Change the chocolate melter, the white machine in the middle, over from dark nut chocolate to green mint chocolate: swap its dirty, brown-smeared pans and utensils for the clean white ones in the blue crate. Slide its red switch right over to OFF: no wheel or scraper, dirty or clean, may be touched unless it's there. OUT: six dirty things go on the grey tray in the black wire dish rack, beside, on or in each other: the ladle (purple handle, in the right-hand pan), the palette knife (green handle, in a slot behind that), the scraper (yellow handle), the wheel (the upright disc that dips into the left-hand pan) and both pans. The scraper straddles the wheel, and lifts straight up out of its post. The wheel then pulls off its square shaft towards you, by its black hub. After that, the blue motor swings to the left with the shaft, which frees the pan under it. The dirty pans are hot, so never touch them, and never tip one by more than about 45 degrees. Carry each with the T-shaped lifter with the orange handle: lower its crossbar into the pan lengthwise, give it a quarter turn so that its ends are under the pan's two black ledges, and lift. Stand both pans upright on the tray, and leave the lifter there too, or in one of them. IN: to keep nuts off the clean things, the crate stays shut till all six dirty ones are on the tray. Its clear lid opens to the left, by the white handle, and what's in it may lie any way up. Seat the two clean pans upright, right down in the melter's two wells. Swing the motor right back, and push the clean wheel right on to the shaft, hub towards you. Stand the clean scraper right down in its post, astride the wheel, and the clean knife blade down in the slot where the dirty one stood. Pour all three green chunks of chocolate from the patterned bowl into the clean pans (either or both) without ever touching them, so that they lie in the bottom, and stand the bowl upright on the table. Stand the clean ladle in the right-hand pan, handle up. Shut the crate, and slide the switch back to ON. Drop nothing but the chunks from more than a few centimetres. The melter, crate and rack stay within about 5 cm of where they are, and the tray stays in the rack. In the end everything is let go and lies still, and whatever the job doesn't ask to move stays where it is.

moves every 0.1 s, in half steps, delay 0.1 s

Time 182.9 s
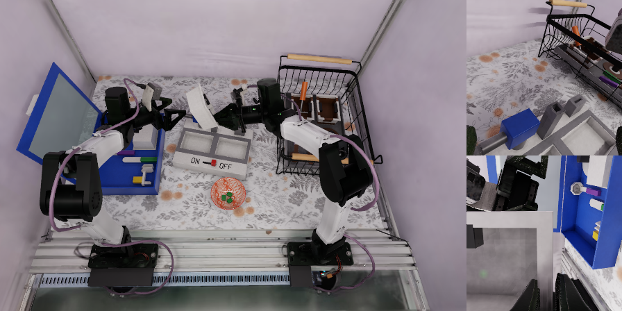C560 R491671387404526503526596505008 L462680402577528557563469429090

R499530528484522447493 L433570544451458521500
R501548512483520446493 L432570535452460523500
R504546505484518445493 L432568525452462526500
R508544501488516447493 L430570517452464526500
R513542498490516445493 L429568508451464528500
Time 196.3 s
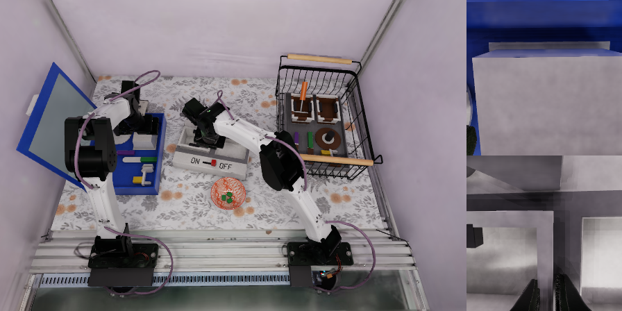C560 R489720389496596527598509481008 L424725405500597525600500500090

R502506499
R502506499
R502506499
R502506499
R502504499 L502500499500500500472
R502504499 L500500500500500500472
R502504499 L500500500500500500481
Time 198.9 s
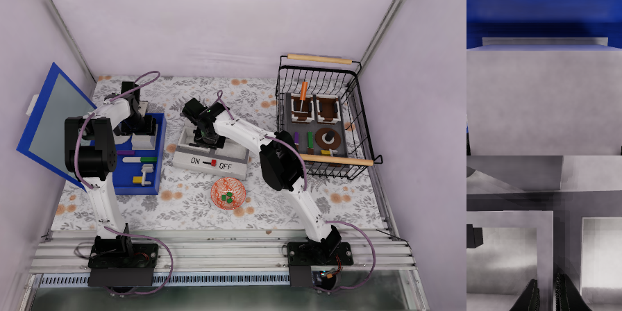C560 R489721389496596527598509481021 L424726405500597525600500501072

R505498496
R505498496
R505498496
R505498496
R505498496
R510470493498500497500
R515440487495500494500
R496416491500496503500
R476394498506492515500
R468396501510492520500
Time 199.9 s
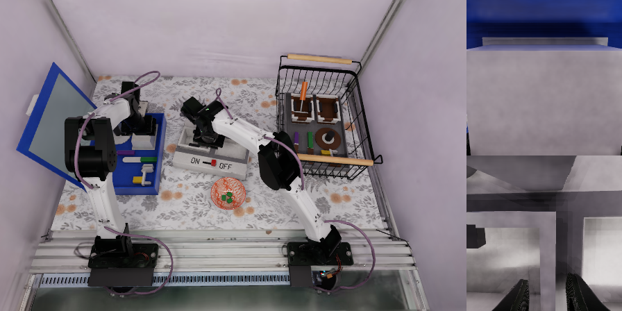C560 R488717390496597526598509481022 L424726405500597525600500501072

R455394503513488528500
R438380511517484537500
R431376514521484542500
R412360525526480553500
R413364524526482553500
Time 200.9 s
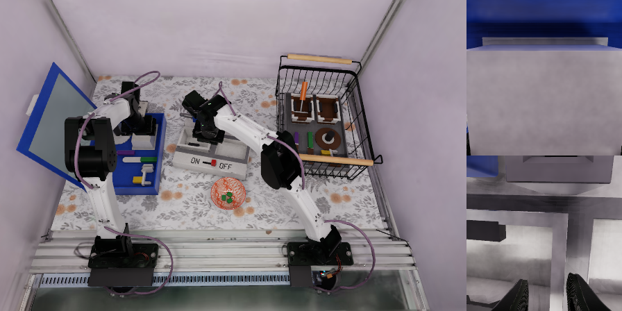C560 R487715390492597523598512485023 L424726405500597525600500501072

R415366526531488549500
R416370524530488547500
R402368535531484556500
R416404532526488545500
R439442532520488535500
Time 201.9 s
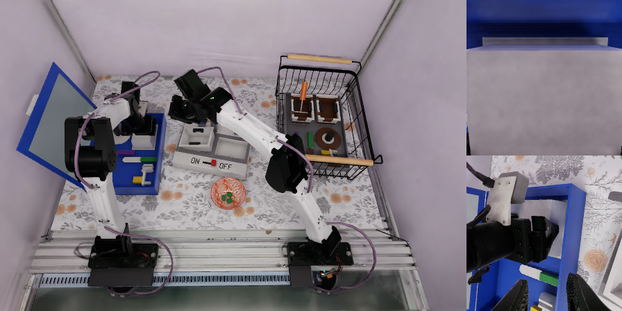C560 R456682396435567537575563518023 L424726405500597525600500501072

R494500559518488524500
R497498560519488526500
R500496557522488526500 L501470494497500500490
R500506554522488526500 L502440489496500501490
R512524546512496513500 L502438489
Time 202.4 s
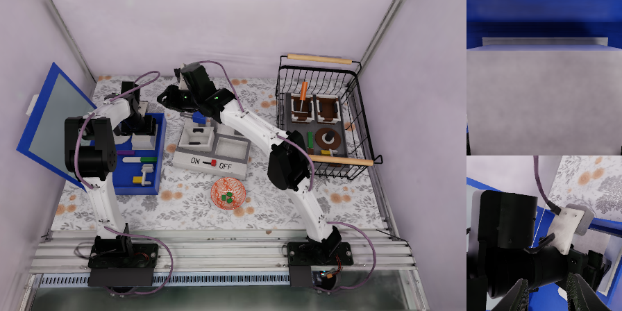C560 R449673403416542534553575538023 L424725403500597522600500501072

R513524545513496515500 L508416491496496491490
R516528545513494515500 L516398488495490484490
R522546546509498508500 L517402490497490482490
R524550547510496510500 L524394492498486474490
R527554550513494511500 L531390488497482465490
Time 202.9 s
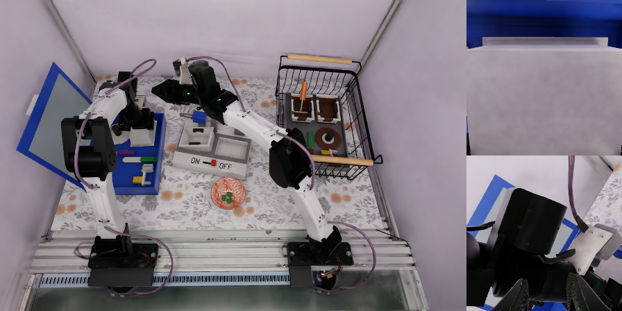C560 R447664404407521529534576555023 L425715403505598517600494505072

R527570547506498505500 L529402489499486468490
R530578547508496507500 L535398490500484463490
R532588546509494508500 L541402482496482458490
R538598544513490511500 L549392482496480451490
R544604542517486513500 L551386488498478447490
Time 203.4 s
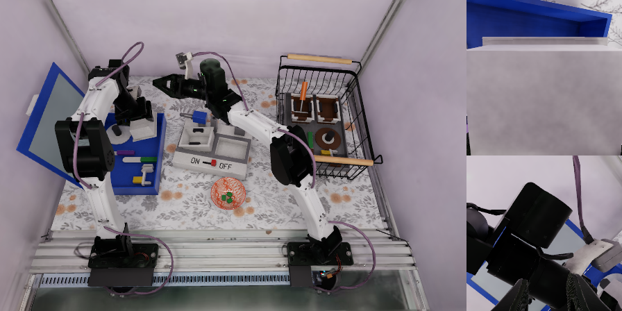C560 R449659405402501519514569571023 L429701403521596516596476518072

R554604537519486513500 L553396484496478444490
R561600529521484515500 L555404480493480440490
R572604517519480513500 L557408480493482440490
R580604508517476513500 L559408482494482438490
R585622514502478506500 L557412486496484441490
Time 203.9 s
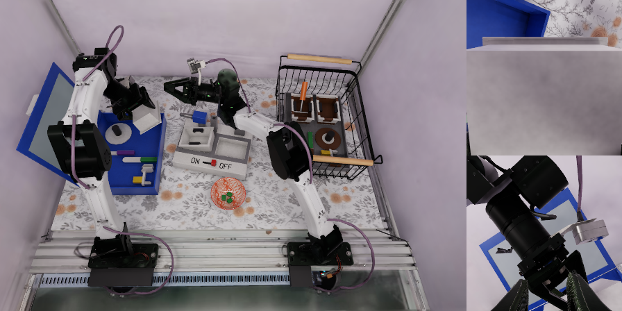C560 R458663403401483497489548587023 L435688401545588517582452532072

R585636524489482498500 L553416488496486444490
R562624531477492492500 L543430491501490457490
R555620534469496488500 L538430494503492463490
R536600536466502488500 L540426493504492458490
R523590538465506489500 L542416494502490449490
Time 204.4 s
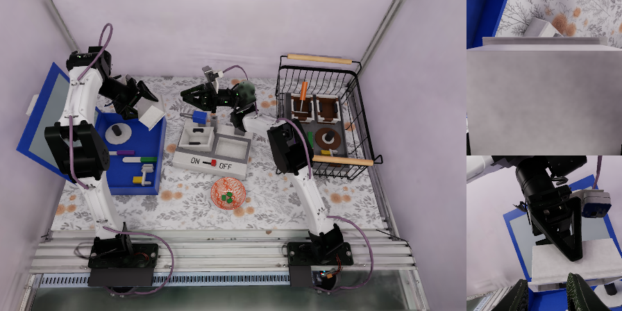C560 R469670401404481481475538589023 L440682400561577518566438542072

R515590544462510488500 L545408497503488440490
R512590551459514488500 L548404497504486438490
R512588553459516488500 L549404499507488435490
R510586555459516488500 L550404498510490436490
R508580551462516488500 L552402497516494434490
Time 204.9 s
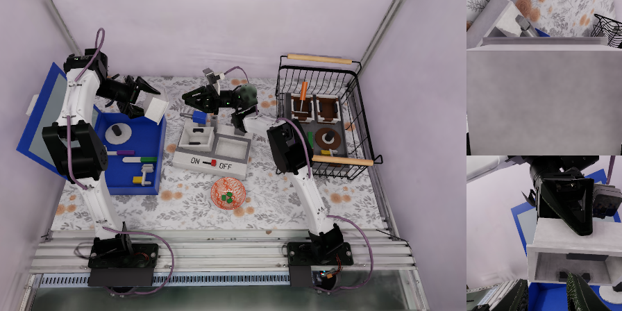C560 R469673400404482479474540588023 L446677401578559521541426553072

R506560545468514491500 L555402494520496433490
R503528535478512494500 L550422480519500444490
R499500518489508498500 L544436472517502455490
R496490505 L539442469517506465490
R497488500 L536448468517506473490
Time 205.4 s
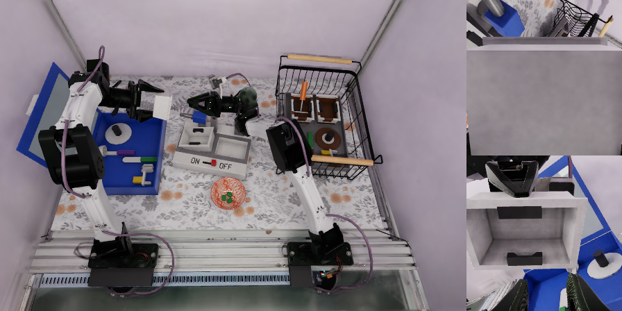C560 R471683407402484490482555582023 L451676399588539526518420558072

R498486494 L533448471517508475490
R498486491 L530448470516508478490
R498486491506498501500 L530446473516510481490
R498486491506498501500 L530448470514510482490
R498486491506498501500 L529450469514510482490
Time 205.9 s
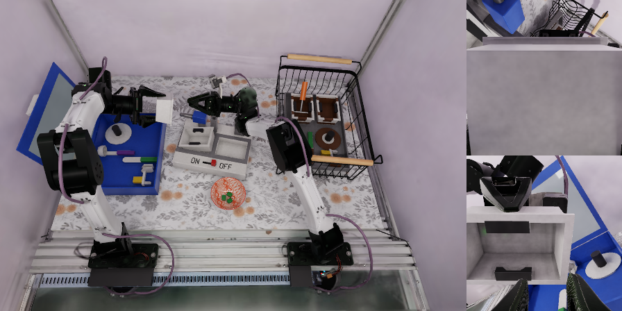C560 R471684407402484490483556581023 L453678397590534526512420559072

R498484491507498502500 L530452466514510482490
R498484491507498502500 L526448471515510484490
R498484491507498502500 L523444478518510487490
R500484493507498502500 L520442480518510487490
R501484494506498501500 L520444480518510487490
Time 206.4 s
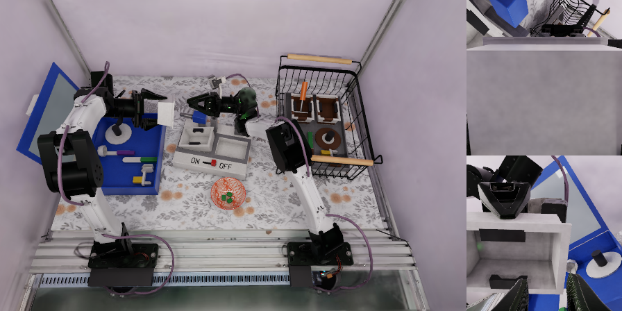C560 R471683407402484490483556581023 L454679396591532526511421560072

R502488496 L520444480518510487490
R500492497 L520444480518508487490
L519448481516508488490
R500504500 L514462485511506492490
R500504500 L508482494505504494490
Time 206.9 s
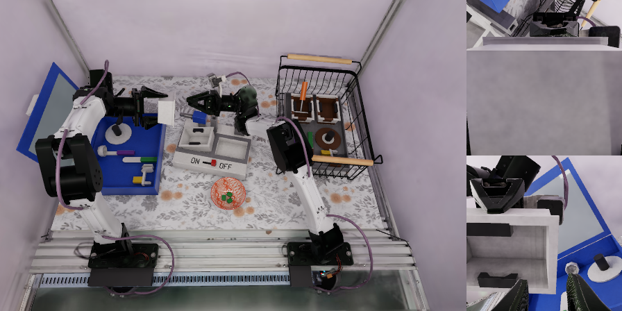C560 R471681406402484489482554582023 L456672393593526526509416553072

R501504502
R501504502 L500510503
R500504503 L498512504
R500504503 L497512502
R500504503 L498512501
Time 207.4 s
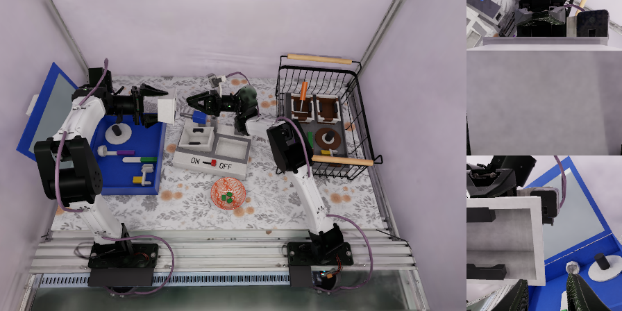C560 R471681406402484488482554582023 L457670393594524525508415552072

L498512501
L498512501
R500504503 L498510504
L498508504
L498508504
L498508504
L498506501
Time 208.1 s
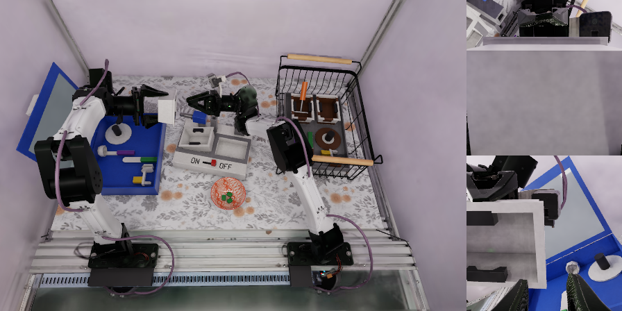C560 R471681406402484488482554582023 L457671393594524525508416553072

hold
hold
hold
R479496495501500502507
R462492488502500503507
R458492486502500503505
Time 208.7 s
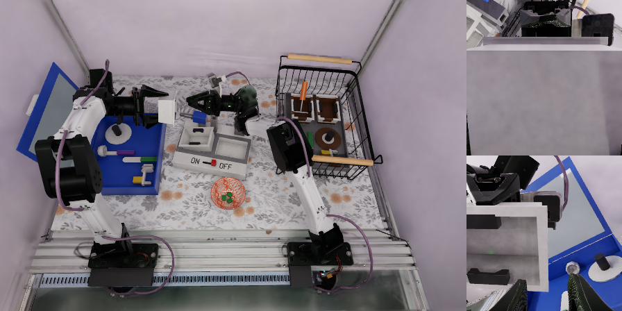C560 R469679405402483487480551583029 L457672393594524525508416553072

R452502488
R456510498
R463514507494506499500
R472522513493506498500
R474530512490506497500
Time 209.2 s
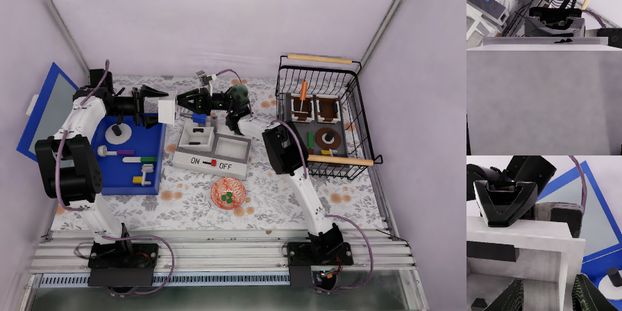C560 R463675403403482485478549584029 L457672393594525525508416554072

R473528510492506499500
R469524505492506499500
R467522502493504498500 L502494499
R464520502494504499500 L506494498
R464518499494504499500 L508494497
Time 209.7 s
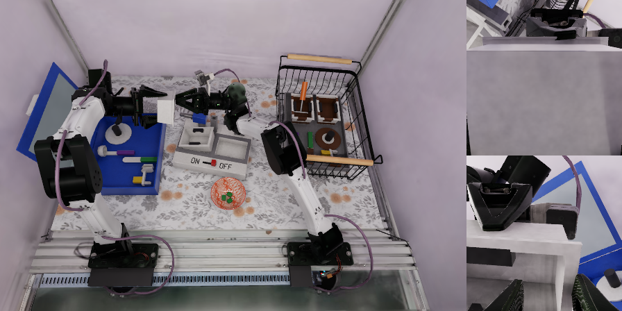C560 R461676404402483486479550584029 L455672394593526526508416554072

R467518499494504499500 L508494497
R470520497493504500500 L509494496
R472520496493504500500 L509494496
R475520496493504500500 L509496496
R476520495494502499500 L508494497
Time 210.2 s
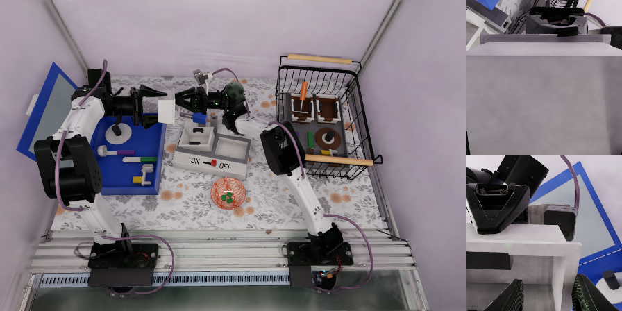C560 R460676404402483487480550584029 L455672394593526526508416553072

R476520495494502499500 L508496497
R479518495494502499500 L505496496
R482518493 L505496496
R488516494 L503496498
R494512492 L502494499
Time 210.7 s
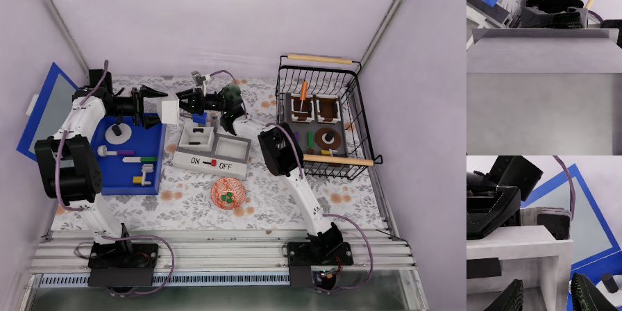C560 R457677405402481490482551584029 L456673393593526525509416554072

R497510492 L500494500
R498510494 L501494502
R502506496 L495496504
R518500511 L480500510502494503490
R528494521 L475502511502492503490
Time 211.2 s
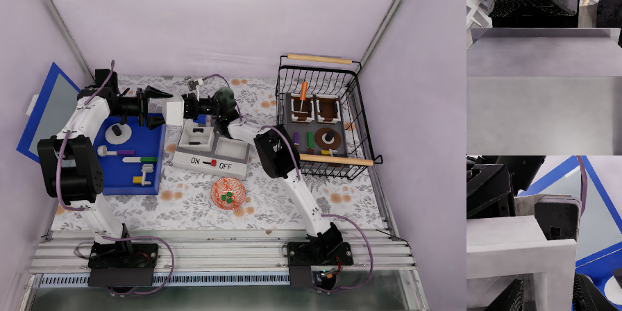C560 R453679400402483486479553582029 L460671392595524521509416554072

R525494521 L478502511502492503490
R521492515 L486502508501494504490
R508492504 L494502505
R501492494 L498502504
R495492489 L500502503
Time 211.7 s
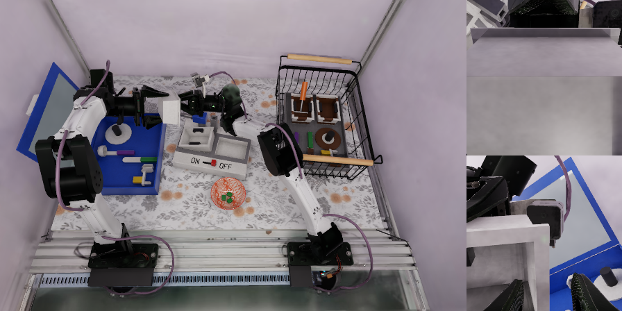C560 R458679405402483489482553583029 L457671393594524524508416554072

R495492489 L500502503
R493494490 L500502503
R494494492
R496496495500500500471
R499496498500500500471
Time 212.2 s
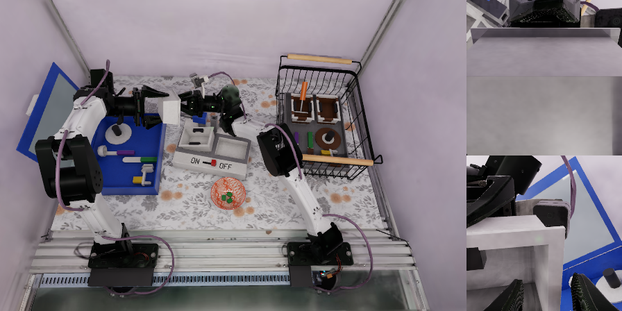C560 R456679404402483489481552583017 L457672393594525524508416554072

R503496500500500500483
R501494494503498500491
R501494494503498500491
R501494494503498500491
R502494496
R502494496
R502494496
R502494496
R500494497
R499494496
R499494496
R499494496
R499494496
R500494497
R499496496
R499496496
R500496497
R499496496 L498500501501500502520
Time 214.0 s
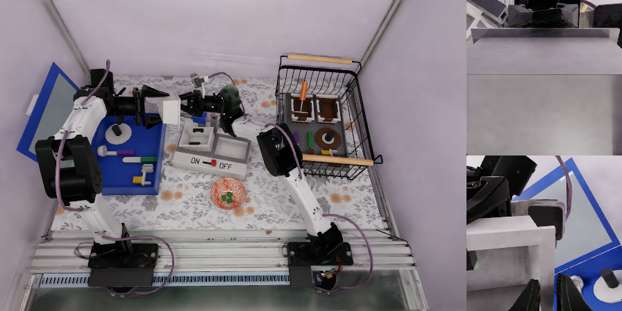C560 R457679404402483490482553583009 L457672393594525524508416554072

R500496497 L498500501501500502520
R500494497 L500500500502502499517
R501492512497506502491 L504496495498504494500
R500492517494508502491 L504496492500504493500
R500492517494508502491 L504496492500504493500
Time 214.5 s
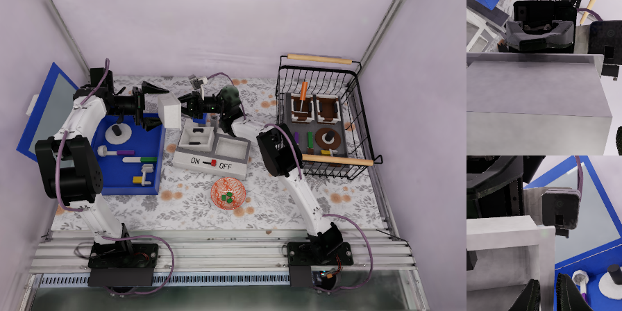C560 R457680401403484484478550584009 L457672394592528526511416553090

R502492516494508502491 L481492477497506492500
R502492516494508502491 L457488462495508494500
R501494514494508502491 L435482469495504494500
R500494510496506501491 L426488480494500492500
R502500506 L454502484490500490500
L483510483487504489500
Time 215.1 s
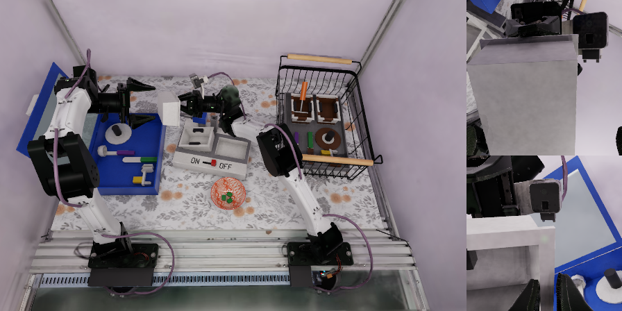C560 R456679403402483488481551584009 L444667392592528528512413548090

R522508496488496487491 L504514485486504491500
R544516492477492475491 L506510491487504489500
R555514494469494468491 L506510495487502489500
R558504497471496467491 L508510497488502491500
R550504508475504466491 L506512498490502493500
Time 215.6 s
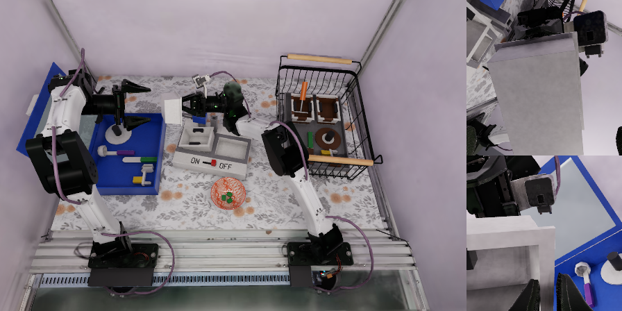C560 R462677403401492490487563576009 L445668390593527526511414550090

R539516509475508466491 L504508499494500495500
R528530511474512465491
R523540515474516465491
R523546515476518463491
R527544517477520462491
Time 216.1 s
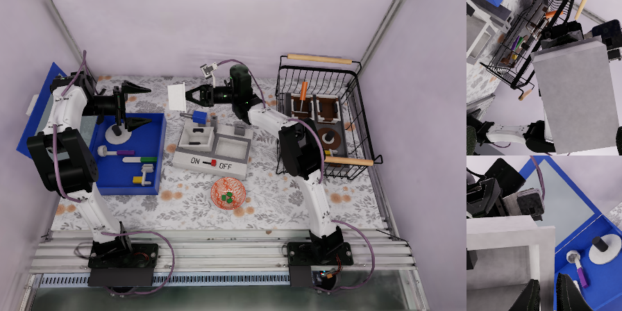C560 R468675406400509500506574568009 L445668391593525525509415552090

R529534513481518464491
R530522510487518465491
R535512507490516465491
R537508503492514466491
R538508497492512466491
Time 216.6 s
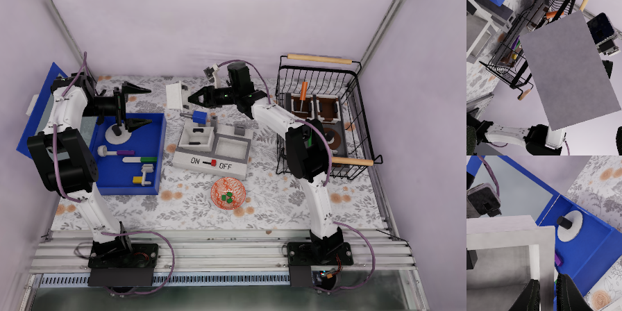C560 R473680408407534513535576554009 L445669391593525525508416554090

R540512493491510464491 L499496498
R539516486490510465491 L500496497
R540516480488508464491 L500496497
R542516476488506464491 L500496497
R544512475490506465491 L500496497
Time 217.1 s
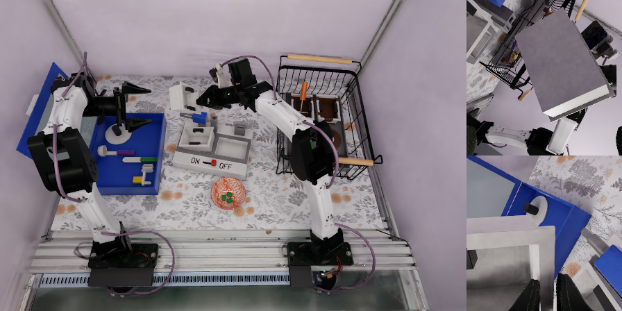C560 R481684407419556518557569544009 L445669391593525525508416554090

R547512473490504465491 L500496497
R550514466487504465491 L500496497
R550512466487504465491
R549512462485504466491
R549512459485504466491
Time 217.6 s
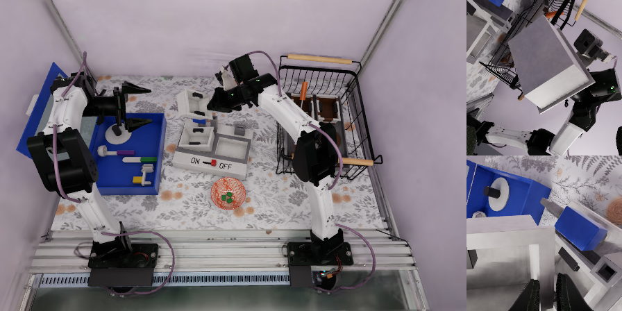C560 R490686403434572519574558535009 L445669390593525526508416553090

R550512456484504467491
R548510454484504467491
R547510453484504467491
R546510451482506469491
R546510451482508469491
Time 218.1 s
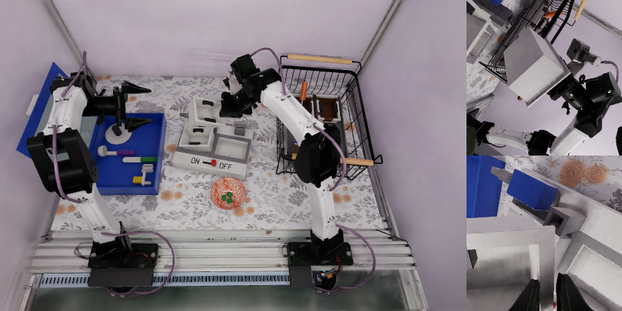C560 R502689396455588516588541524009 L445668390593525526508415553090

R546510451480510470491
R547510453479514471491
R544510455480518473491
R542512456480522473491
R541514458479524475491
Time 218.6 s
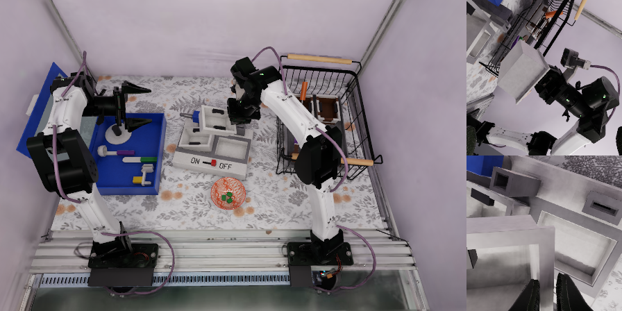C560 R511690390474596512596525511009 L445668390593525526508415553090

R538516457479526475491
R536520461481530477491
R534524462481532477491
R530530463482536479491
R528536464482538479491
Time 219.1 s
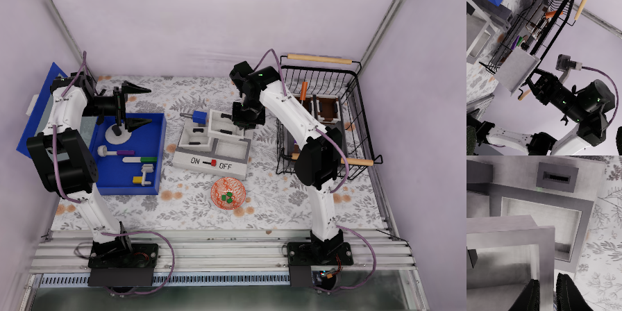C560 R517691387487599510599513494009 L445668390593525526508415553090

R525544467483538480491
R524548468484536482491
R515542474485526486491
R509530478487516492491
R505536489490508497491
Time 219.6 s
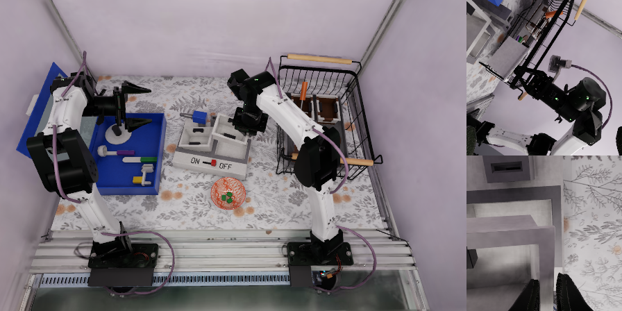C560 R521696384498600508597504475009 L445668390593525526508415553090

R502550493492504499491
R502550493492502499491
R500550497492502499491
R500546503
R501550502494500499491
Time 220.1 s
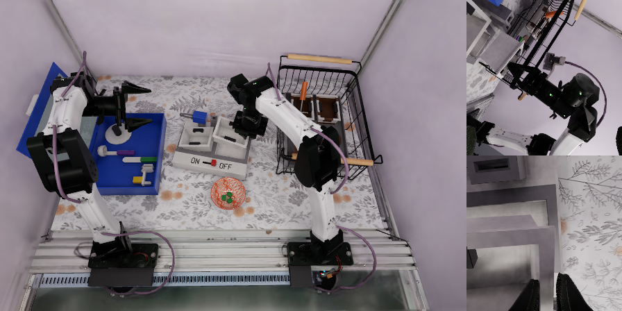C560 R521700384498600507596503473009 L445668390593525526508415553090

R503546498492500499491
R502544496492500499491
R500538497492500499491
R502544496492500499491
R504546492490500497491
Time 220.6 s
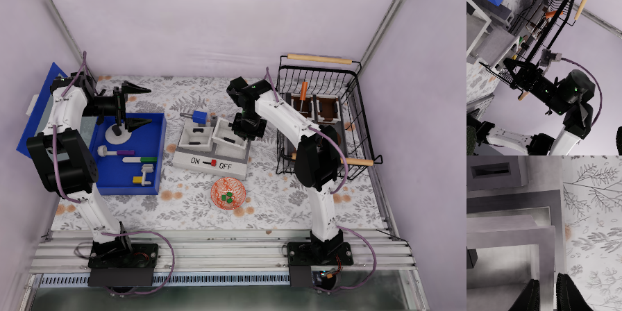C560 R521704385498600508596504473009 L445668390593525526508415553090

R507550492490500497491
R504544492490500497491
R505536494492500499491
R502530493492500499491
R504530492489500498491
